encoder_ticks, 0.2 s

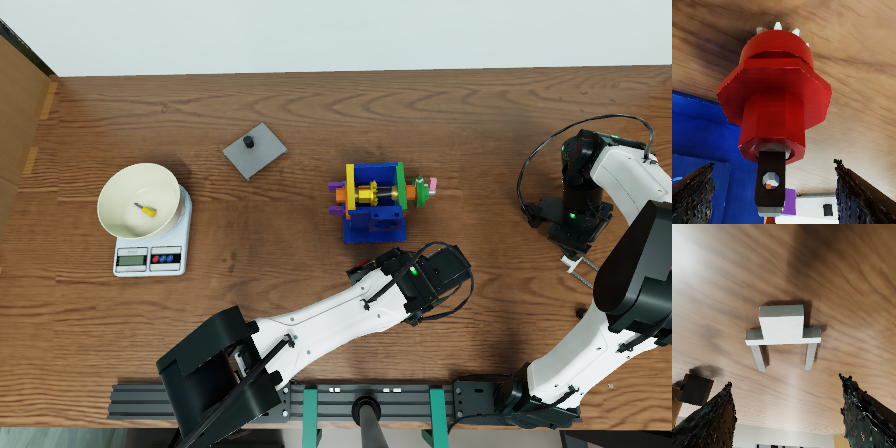R joints -15 118 81 -68 26 -61, 284 -409 60, -35 -36 -87, 74 -68 -2, 48. L joints -62 103 71 -55 -29 94, 233 -3 98, 44 19 -88, -43 90 -2, 49. Camera 68 33 799, 34 4 -94, 0 -100 -4
1876,3389,2974,1269,2347,1358,48,1345,3216,2861,1420,1722,3120,49

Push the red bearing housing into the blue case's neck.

1876,3389,2974,1269,2347,1358,48,1345,3225,2865,1417,1725,3120,45
